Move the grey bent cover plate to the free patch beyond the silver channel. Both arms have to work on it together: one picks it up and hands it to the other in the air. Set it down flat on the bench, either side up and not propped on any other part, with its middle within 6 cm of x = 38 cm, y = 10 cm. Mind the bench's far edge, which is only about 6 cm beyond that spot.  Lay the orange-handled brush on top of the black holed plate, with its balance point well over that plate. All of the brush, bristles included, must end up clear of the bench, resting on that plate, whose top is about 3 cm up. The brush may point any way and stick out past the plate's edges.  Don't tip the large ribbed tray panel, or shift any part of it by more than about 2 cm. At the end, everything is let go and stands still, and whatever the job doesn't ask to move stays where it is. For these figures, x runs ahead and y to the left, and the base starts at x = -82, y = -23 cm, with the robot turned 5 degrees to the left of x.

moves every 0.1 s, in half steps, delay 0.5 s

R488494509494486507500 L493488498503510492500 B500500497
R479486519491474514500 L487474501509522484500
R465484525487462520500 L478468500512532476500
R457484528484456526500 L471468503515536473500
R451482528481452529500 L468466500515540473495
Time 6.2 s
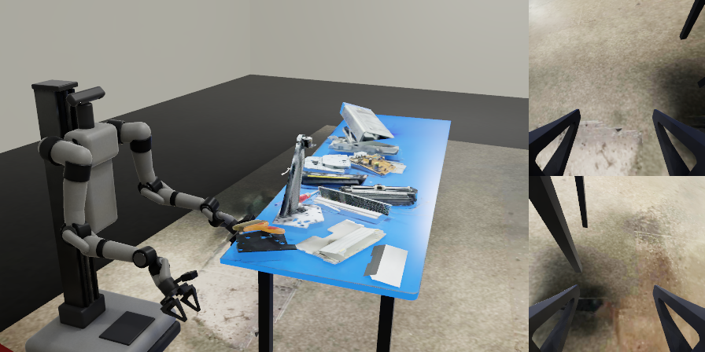C520 R443759633566563460465479409089e335710684 L492764766575565487463524410090e379711800

R450478526479450528500 L467464498516542470495
R452478526479450528494 L467460498516542470500
R452480526481452529494 L464462497517542472500
R457470521481452527495 L468460495516544470496
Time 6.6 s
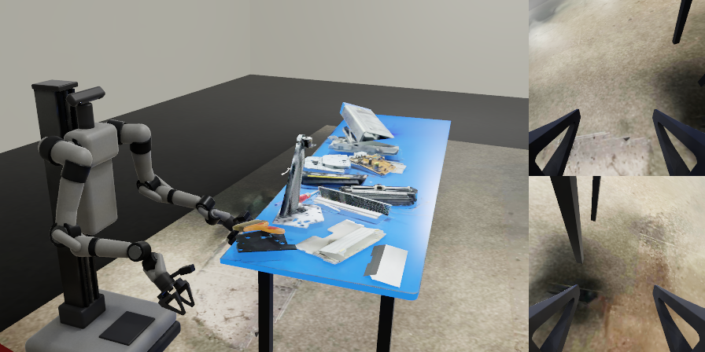C520 R438755637567568470491468406089e327706676 L490757765581554476452536420090e375710809

R462466519478450526500 L471456498516544470500
R465468520477450524500 L473454496518542469495
R466466522477450524500 L474454493518542469500
R470464521477450524495 L475452491516542470500
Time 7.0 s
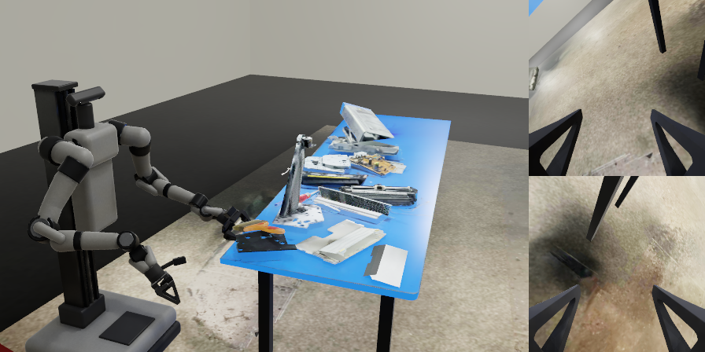C520 R428751644560578484531458414084e317693662 L483749763581539457441555440084e371706822

R473462519477450524495 L478452494516542470500
R474462517477450524494 L481454495518542469495
R475462519477450522500 L487446494517542467500
R477460518477452522495 L493436492516542465500
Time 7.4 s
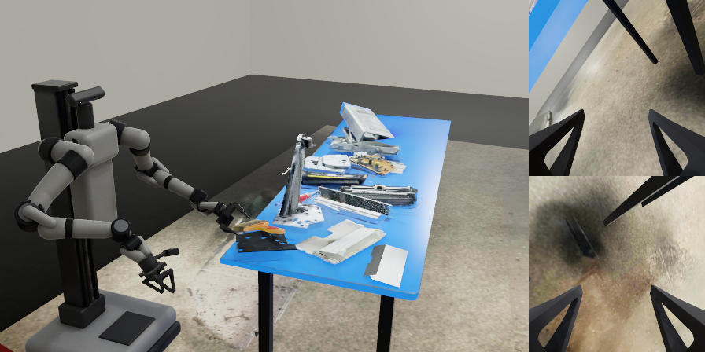C520 R420746649549587490566456439083e315676651 L479738762573527437442574465077e371699832

R477462518477452522500 L495434493515540466500
R481462516477450522495e507444495 L496434491515540466500
R479464517475450523500e507446497 L496434491515540466500
R484456513474452521495 L496432489513540467494
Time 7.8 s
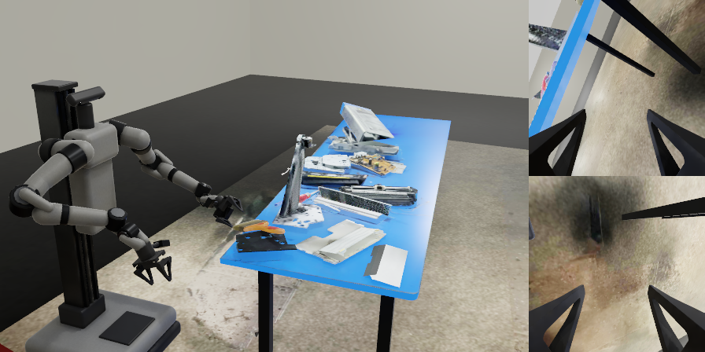C520 R414739653537593491589462474075e314661647 L473729760556521419452587490072e376692836

R486454508473452519500 L494432490513542467494
R481460518477450522495 L492434486513542467494
R478466520477452524500 L494432485513540467500
R487478510485472512500 L498454490505524481500
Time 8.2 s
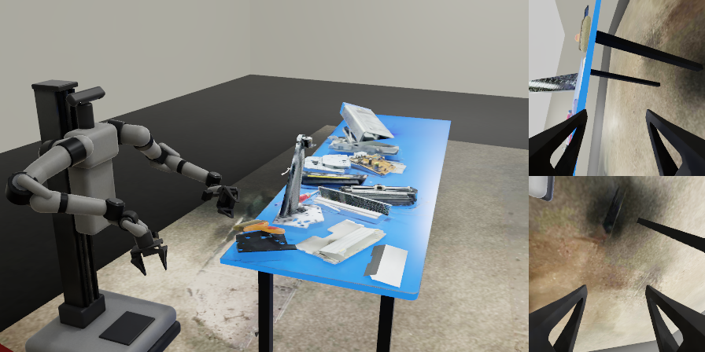C520 R409732659524596487596478514069e315651646 L472718758535520408474596511072e384686836

R498492505496492501500e503486503 L503478497500508494500e508504488
Le498512494
R505498496 L494508500
R507494495 L495508504
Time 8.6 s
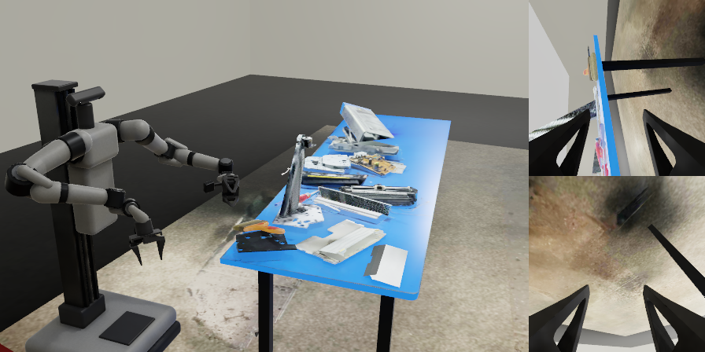C520 R405724661516596476587498549063e315645646 L470706756512525404502597525063e392681833

R505498496 L497506503
R506498498 L497504503
R506498498 L496504501
R506498498 L497506503
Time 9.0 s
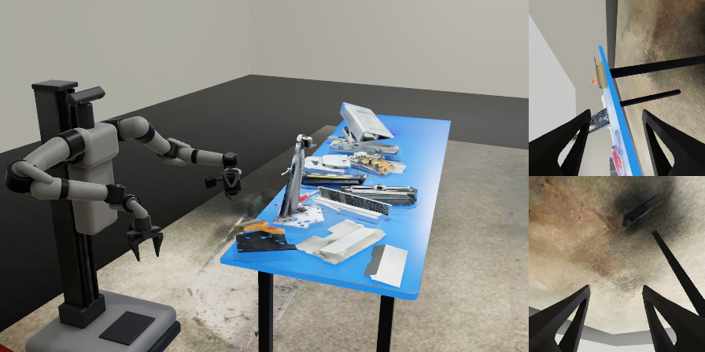C520 R404723662515596476585500552063e316643646 L470702755509523403506597524063e395680830

R506498498 L497506503
R504498499 L496504501
L496502501
L496504501
L497504503
L497504503
L497504503
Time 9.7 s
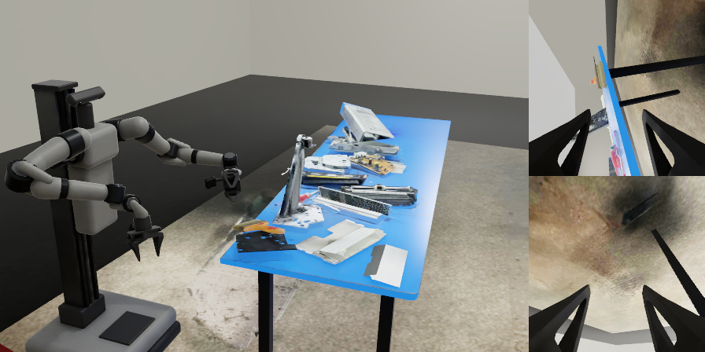C520 R404723662515596475585500552063e316642646 L470703755509523403506597524063e395680830

L496504501
L496504501
L496504501
L497504503
L499504503
L498504501
L496504501
L496504501
L496502501
R499486498e502488499 L496488501e498488501
R500472500e502474499 L499476503e498474501
R498466501e502464499 L499468503e499464498
R496468500e501464497 L503466501e497458493
R494464500e501460497 L502458499e498452490
R494462500e501458497 L502458499e497452488
R494476502e501470497 L502468499e497462486
R494474502e501470497 L499468498e497462488
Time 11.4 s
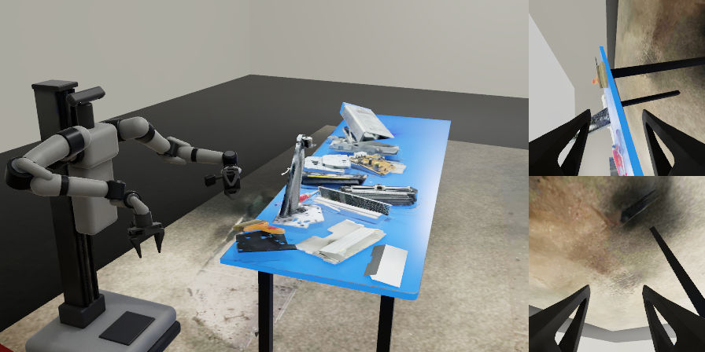C520 R406718662517595475585499553063e316639646 L470700756509524403505597524063e395678831

R494472502e501468497 L498466501e496460491
R495464504e501460497 L498456501e496454491
R494462502e501458497 L501460502e496454489
R494462502e501456497 L499458498e497450488
